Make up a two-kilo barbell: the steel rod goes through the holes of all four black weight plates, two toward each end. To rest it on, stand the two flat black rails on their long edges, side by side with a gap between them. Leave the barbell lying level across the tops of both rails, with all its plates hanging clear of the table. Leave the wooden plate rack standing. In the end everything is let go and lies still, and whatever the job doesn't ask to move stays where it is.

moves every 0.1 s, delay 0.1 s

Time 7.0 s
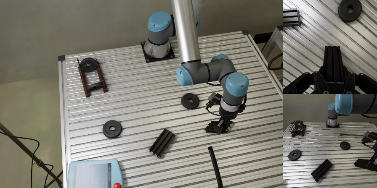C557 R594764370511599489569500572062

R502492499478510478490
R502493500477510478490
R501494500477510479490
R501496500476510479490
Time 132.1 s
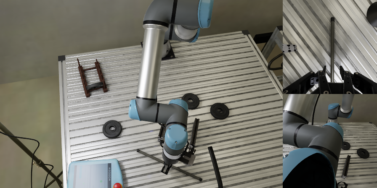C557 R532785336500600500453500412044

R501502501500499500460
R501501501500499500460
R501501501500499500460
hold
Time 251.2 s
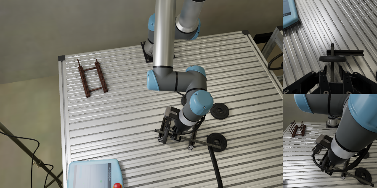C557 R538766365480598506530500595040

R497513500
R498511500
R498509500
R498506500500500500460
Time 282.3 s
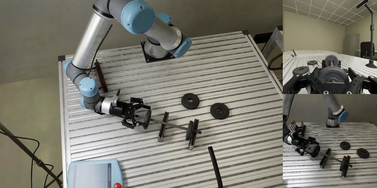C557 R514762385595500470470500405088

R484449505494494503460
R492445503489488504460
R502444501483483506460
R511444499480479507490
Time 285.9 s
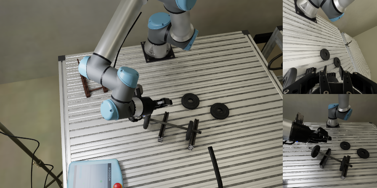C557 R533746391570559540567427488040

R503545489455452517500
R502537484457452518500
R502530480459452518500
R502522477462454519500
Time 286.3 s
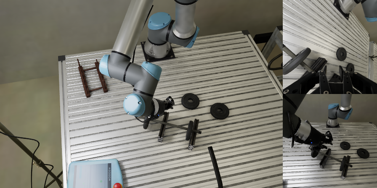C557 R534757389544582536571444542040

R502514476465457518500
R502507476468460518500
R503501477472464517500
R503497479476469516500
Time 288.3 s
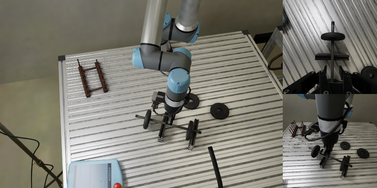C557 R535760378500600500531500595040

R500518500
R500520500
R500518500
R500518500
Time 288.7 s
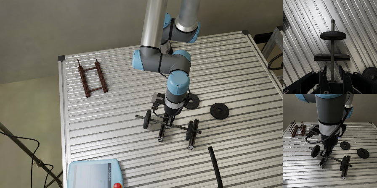C557 R535764378500600500531500595040

R500519500
R501518500
R501516500
R501513500
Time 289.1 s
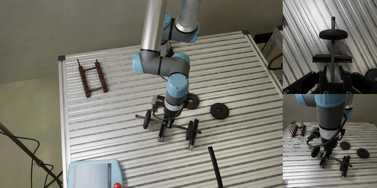C557 R535768378500600500531500595040

R500511500
R500509500
R500507500
R500505500500499499460
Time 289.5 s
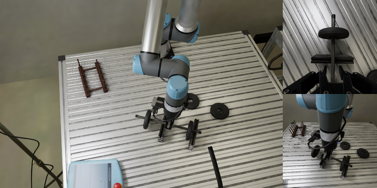C557 R535770378500600500531500595040

R500504500500499499460
R500503500500499499460
R500502500
R499501500500500500476
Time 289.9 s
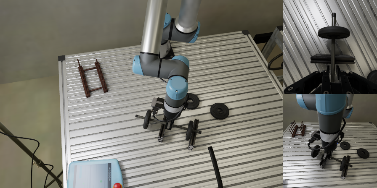C557 R535771378500600500530500595018

R500501500500500500488
R500500500500501500488
R500500501501501500488
R500500501
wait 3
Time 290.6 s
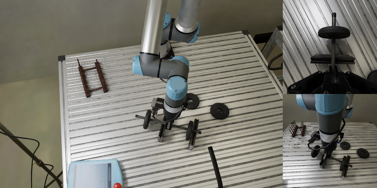C557 R535771378500600500531500595012

R500497501
R500493501
R500486501
R500479500
R499468498
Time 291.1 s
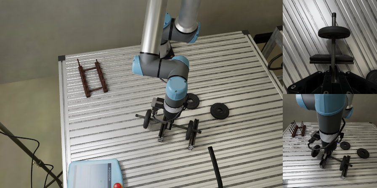C557 R535771379501600501531499595012

R499460497
R499459498
R499460498
R500469498
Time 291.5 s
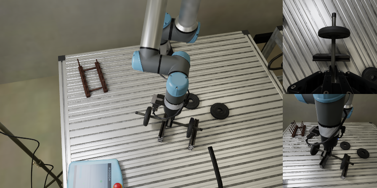C557 R535764379501600501531499595012

R500478498
R500486498
R500491498
R500493498
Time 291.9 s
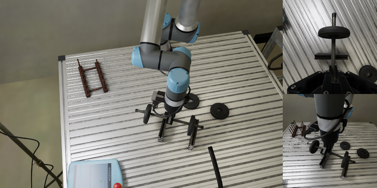C557 R535758379501600501531499595012

R500495498
R500496499
hold
hold
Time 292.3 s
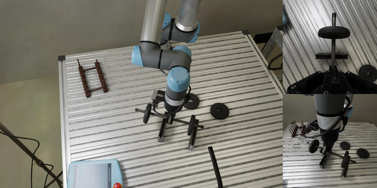C557 R535757378501600501531499595012

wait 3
R505501498
R511501497
R514501495
R518501494
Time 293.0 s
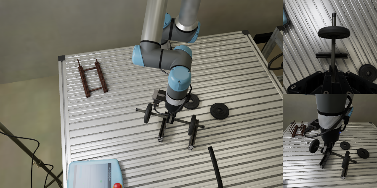C557 R536756378500600500531500595012

R520501493
R519501494
R520501494
R521502493
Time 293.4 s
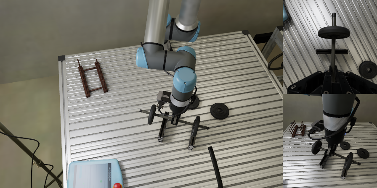C557 R541756376500600500531500595012

R520502494
R518507494
R515513495
R511514496
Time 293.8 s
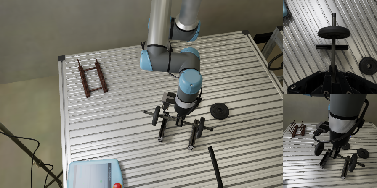C557 R545757375500600500531500595012

R507518497
R505521498
R503521500
R502523501
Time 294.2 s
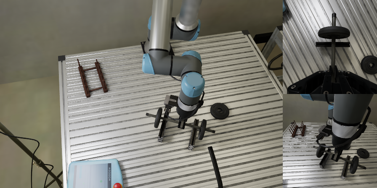C557 R547760374500600500531500595012

R501524501
R500522501
R500520501
R500519501
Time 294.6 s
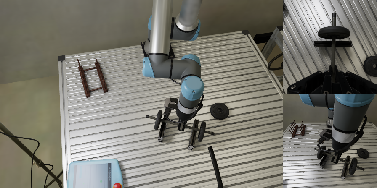C557 R548765374500600500531500595012

R500516501
R500514501
R500512501
R500510501
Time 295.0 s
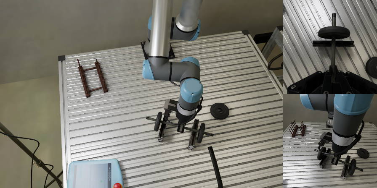C557 R548769374500600500531500595012

R500508501
R500506501
R500505501
R500504501
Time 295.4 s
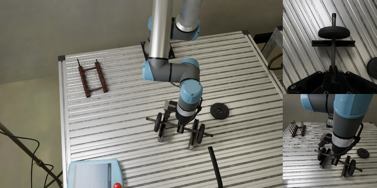C557 R548770374500600500531500595012

R500503501500500500528
R500502501500500500528
R500501501500500500528
R500500501500500500528
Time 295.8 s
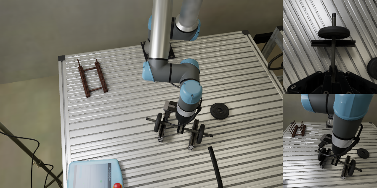C557 R548771374500600500531500595018

R500500501500500500516
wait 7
R500493500
R500486500
R500470500
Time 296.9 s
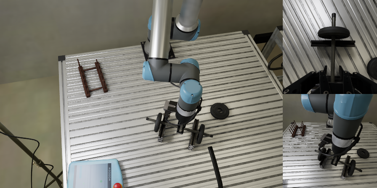C557 R548771374500600500531500595040

R500455499
R504449502500496500540
R509448505500493500540
R515450509500490500540
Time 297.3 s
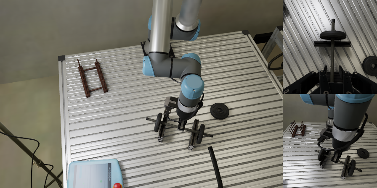C557 R548762374500600500530500595040

R521452512500488500540
R526453515500487500532
R530454518500486500516
R524465514500489500508
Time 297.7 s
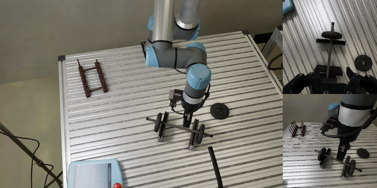C557 R552750377500600500522500598080

R518476510500492500507
R510487506500495500500
R506493503
R503497501
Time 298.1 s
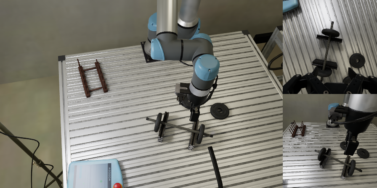C557 R557743379500600500514500599088

R502498500
hold
hold
hold
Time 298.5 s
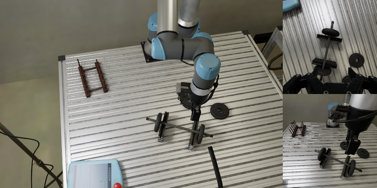C557 R558743380500600500513500599088

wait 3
R512511504500499500500
R542537515500495500500
R580569535500491500500
R574565534501491500500
R593582554501488500500
R570563544501491500500
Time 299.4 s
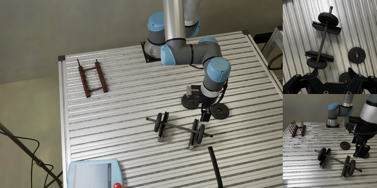C557 R572754384500600500507500600088

R575569558500490500500
R563560555500491500500
R547545544500493500500
R530530531500495500500
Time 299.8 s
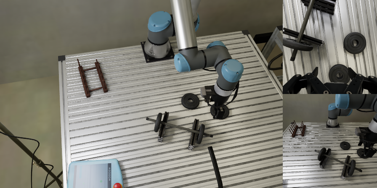C557 R590770396500600500499500600088

R516517518
R507509510
R503505505
R501503503
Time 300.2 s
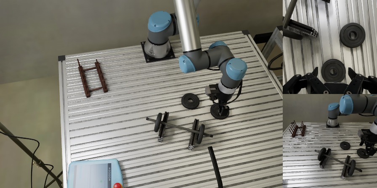C557 R595775402500600500496500600088

R500502502
hold
hold
hold
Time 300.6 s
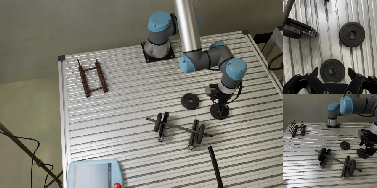C557 R596776402500600500495500600088

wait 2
R497505499
R494510499
R493514499
R492518500
R491520500
R491519500
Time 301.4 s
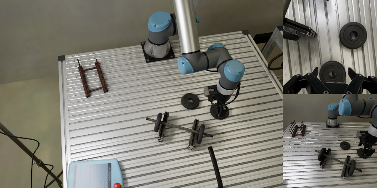C557 R594779402500600500496500600088

R493521500
R495522500
R499520500
R501517500
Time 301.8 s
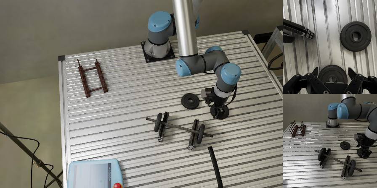C557 R592784402500600500496500600088

R503512500
R505508500
R506505501
R506503501
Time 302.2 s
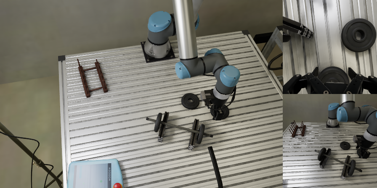C557 R593787402500600500496500600088

R505501500
R504500499
R503499499
R502499499
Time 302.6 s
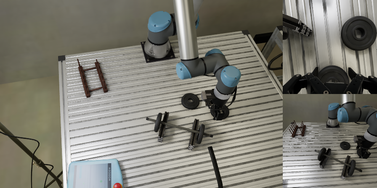C557 R594788403500600500496500600088

R502499499500500500488
R501499499500500500488
R501500499500500500488
hold
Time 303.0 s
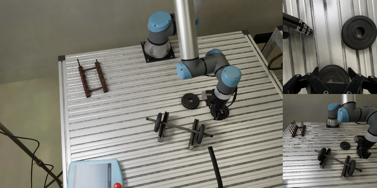C557 R594787402500600500496500600086

R500500500500500500491
R500500500500500500491
R500500500500500500491
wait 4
R499496500
R499491500
R499480500
R500469500
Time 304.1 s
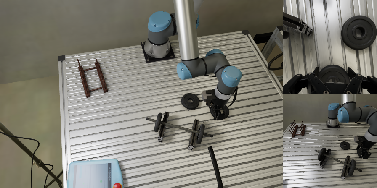C557 R594787403500600500496500600085

R500455499
R500445499
R500438499
R500434499
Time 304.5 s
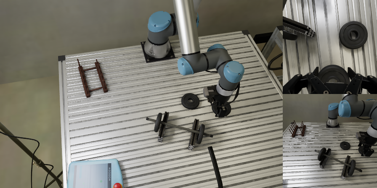C557 R594778403500600501496499600085

R500448499
R500463499
R499478500
R499488499
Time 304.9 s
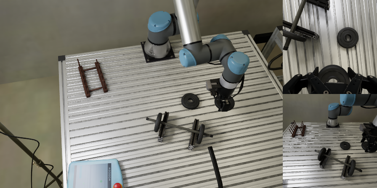C557 R594765403500600501496499600085

R499494499
hold
R500502499
R500504500
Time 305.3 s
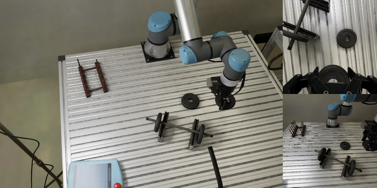C557 R594762402500600500496500600085

R500504500
R500504500
R500505501
R500504501
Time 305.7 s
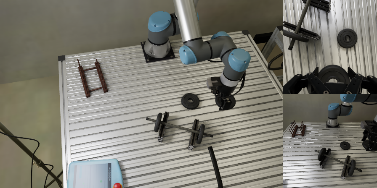C557 R594762402500600500496500600085

R500502501
hold
hold
hold
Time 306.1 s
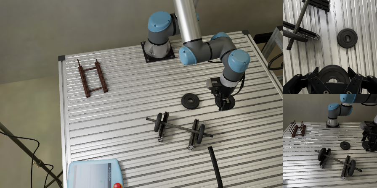C557 R594763402500600500496500600085

hold
R498500501501502500490
R493502501504506500490
R486504501508512498490
R476506501513520497490
R467508502519529496490
